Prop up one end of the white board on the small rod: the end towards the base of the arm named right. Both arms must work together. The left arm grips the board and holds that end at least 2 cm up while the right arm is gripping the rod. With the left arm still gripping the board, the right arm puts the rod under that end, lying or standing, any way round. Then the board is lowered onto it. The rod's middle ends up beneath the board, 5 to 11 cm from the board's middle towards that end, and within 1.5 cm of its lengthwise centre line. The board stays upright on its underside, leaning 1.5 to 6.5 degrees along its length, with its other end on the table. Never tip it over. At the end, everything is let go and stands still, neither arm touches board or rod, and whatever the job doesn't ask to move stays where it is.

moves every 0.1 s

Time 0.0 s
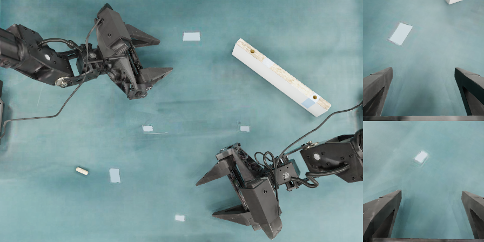C577 R510665247418547467454481587062 L492665323582547532539494408061

R492497502499504499500 L503491500500505501500
R484494504498508499500 L505482498500510502500
R471491505497513499495 L516470500500516503500
R462490505497515500495 L528462501501520502500
R458490504496516500494 L534464501503521502500
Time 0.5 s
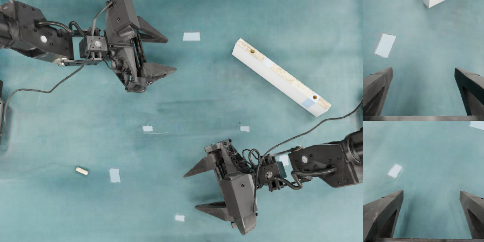C577 R501664252415549480469484594057 L497660321583554513521491403061

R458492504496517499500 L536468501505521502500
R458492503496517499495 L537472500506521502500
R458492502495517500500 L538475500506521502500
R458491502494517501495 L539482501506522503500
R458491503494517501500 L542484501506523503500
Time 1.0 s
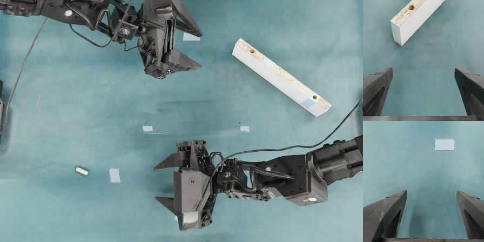C577 R484663257414551501495489599050 L512652320580558488491492401061

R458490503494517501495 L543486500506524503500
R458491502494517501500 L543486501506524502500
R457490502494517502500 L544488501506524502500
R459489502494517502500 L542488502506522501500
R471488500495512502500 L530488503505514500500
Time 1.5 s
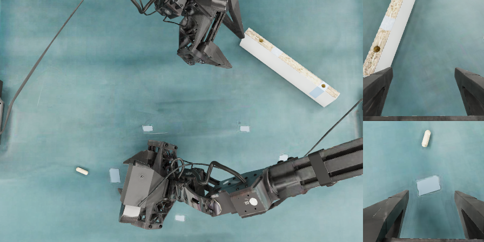C577 R469664260417553520521495598046 L529652318568564465458494409061

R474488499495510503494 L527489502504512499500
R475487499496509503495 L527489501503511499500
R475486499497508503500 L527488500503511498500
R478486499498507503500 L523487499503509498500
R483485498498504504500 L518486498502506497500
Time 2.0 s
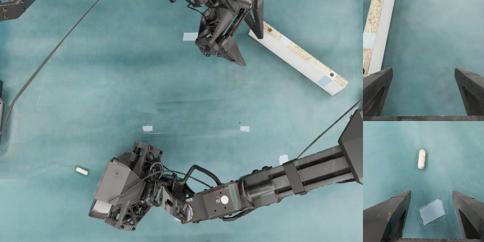C577 R461664262421554529534498594042 L536653319560567456445495417061

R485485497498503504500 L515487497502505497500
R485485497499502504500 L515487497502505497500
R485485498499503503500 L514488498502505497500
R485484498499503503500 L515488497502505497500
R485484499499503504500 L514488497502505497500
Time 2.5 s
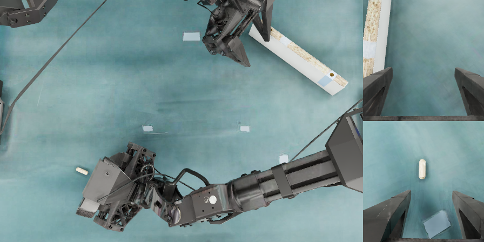C577 R458665262423554533539500592042 L539656319555569453439495421061

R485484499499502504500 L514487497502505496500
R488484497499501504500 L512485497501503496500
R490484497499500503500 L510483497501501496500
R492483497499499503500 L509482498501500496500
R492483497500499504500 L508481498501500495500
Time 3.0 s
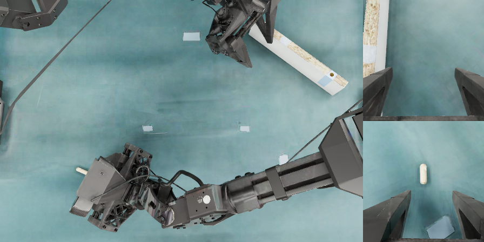C577 R456665263424555535542500591042 L541657319553569451436495423061

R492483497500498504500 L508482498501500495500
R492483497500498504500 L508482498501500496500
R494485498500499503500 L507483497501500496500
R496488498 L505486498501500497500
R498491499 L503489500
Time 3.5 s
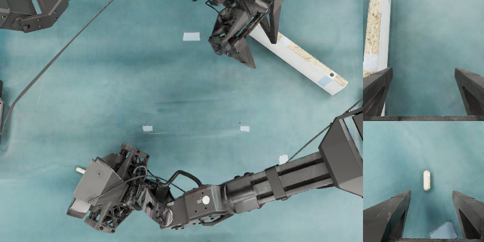C577 R455663262422553534541501591042 L542655318554568451436496423061

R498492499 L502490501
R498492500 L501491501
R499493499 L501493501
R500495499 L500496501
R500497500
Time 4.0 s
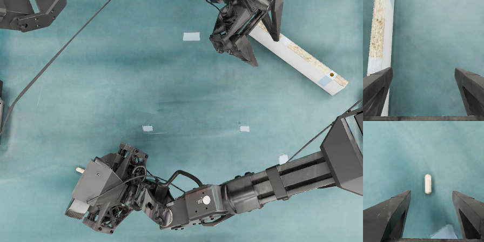C577 R454661262422552534540501591042 L543653318555568452436498423061

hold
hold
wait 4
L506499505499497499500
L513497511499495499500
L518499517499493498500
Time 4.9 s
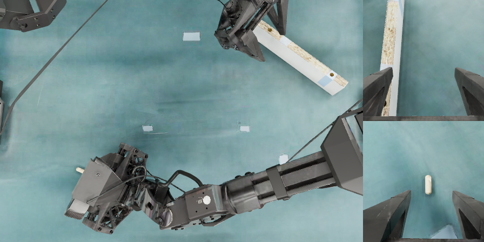C577 R454661262422552534540501592042 L546648320559566454439499421061

L517509517499493500500
L513517517498493501500
L510517517499494501500
L506517513499496501500
L505516512499497501500
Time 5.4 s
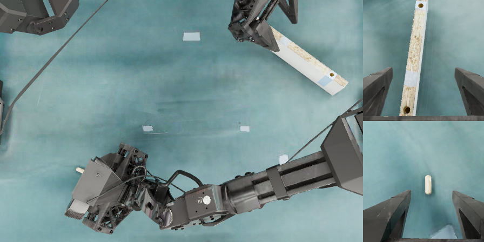C577 R454661262422552534540501592042 L552648324564564457445500417061

L505517510499497502500
L505518510499497502500
L504519511499497502500
L504519511499497502500
L503518510499497502500
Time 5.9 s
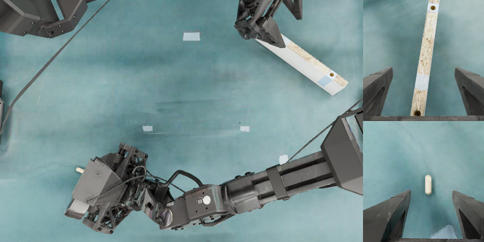C577 R454661262422552534540501592042 L554648327566563459448499415061

L501517509499497502500
L499517506
L499516505
L498516505
L498516505
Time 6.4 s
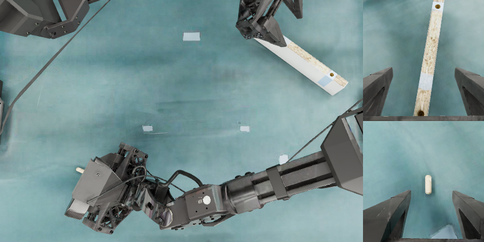C577 R454661262422552534540501592042 L555650328567563460449499414061

L498513504
L498509503
L500504501
L500502500
hold
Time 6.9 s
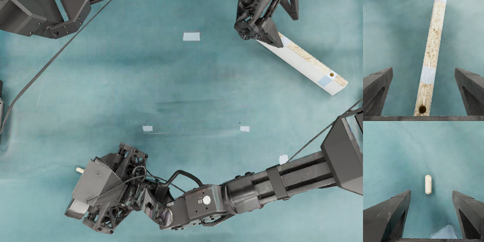C577 R454661262422552534540501592042 L554653329566564460450498413061

hold
hold
R496502501 L502503498
R491504502 L504507495
R488510504 L505512494
R487518504 L506515493
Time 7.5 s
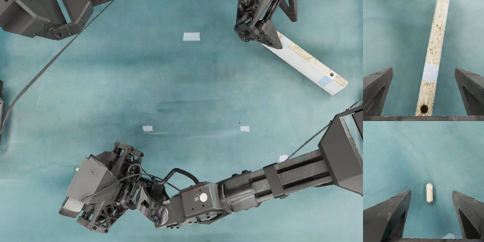C577 R452660263421551534540502591042 L555656329566564461451497413061

R491521503 L505511492
R494522502 L505508491
R496521500 L505507491
R497521499 L505509492
R497519500 L505507493
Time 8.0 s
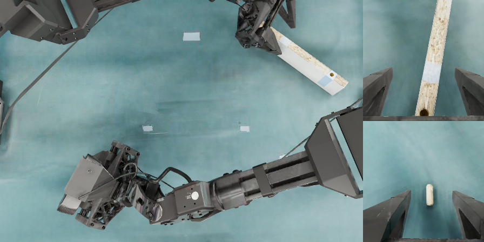C577 R450665263421551534540501592042 L556661329566564461452496413061

R497519500500499499494 L504505493501502499486
R498519501500499499494 L504506492501502499486
R498519500 L504505493501502499491
R499517501 L504504492
R499514500 L503501493
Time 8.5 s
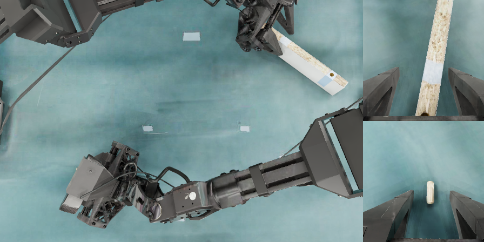C577 R450668263421552533539502592037 L556664328566565461451497413047

R499512500 L503498494
R499511500 L502498494
R499511500 L502498493
R500509500 L502499493
R499504500 L502499494
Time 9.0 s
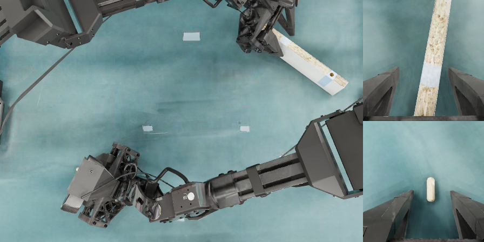C577 R449670263421552533539501592037 L557664327566564461450497413047

R500502500 L501498497
hold
hold
hold
R501503500500500500482 L500499501500499499484
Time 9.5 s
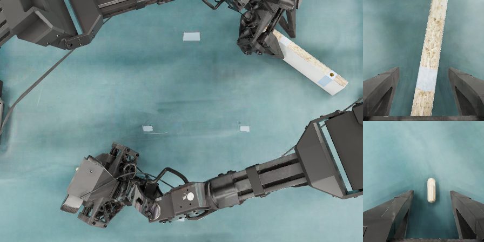C577 R449670263421552533539502592033 L557664326566564460450498414044

R500503500500500500482 L500499501500499499484
R501504500500500500472 L499499501500500500460
R501503499500500500480 L499496501500500500468
R501504498500500499493 L500495500500500500482
R501503498500500499494 L501495500500500500484
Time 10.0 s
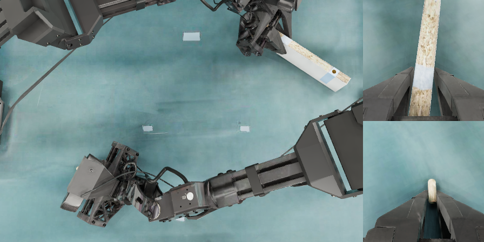C577 R449670264421551533540502592007 L557665326565564460450497414017

R502503498500500499494 L501495500500500499484
R502503498500500499494 L501496501500500499484
R514495503500505499494 L501490501
R527488507500510499494 L501485501
R524489505500508500494 L501486501
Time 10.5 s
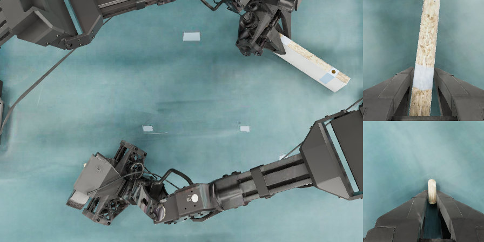C577 R454670266424552539546501589007 L557665326565565459450496414017

R527487503500508500494 L502483501
R533484504500510501494 L502480502
R539481505500513502494 L502479502
R528481501500509502494 L502482502
R528480501500509502494 L501484502500500496490
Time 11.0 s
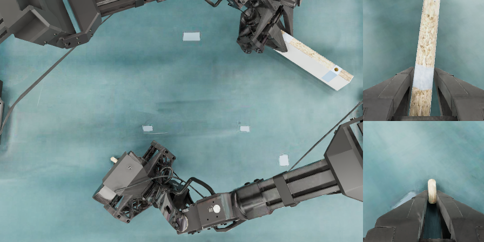C577 R467669269432553550560500580007 L557662326565564459449496414017

R534481504500510502494 L501484503499499494490
R540482507500513502494 L500485504498499493490
R529484502500508502494 L499490504498499496490
R529485503500509502494 L498492505498499496490
R534486505500511502494 L497493505497500495490
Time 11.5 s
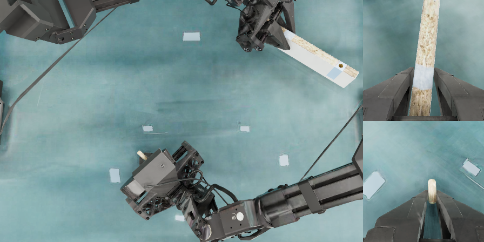C577 R482667272441553561572500569007 L557658325569559458449498414017

R540486507500513502494 L497493505497499494490
R529487504500508502494 L497494506498499496490
R530488504501508501494 L498494505498499496490
R536489506500511501494 L498494504497499496490
R542489508500513501494 L498494504497499496490
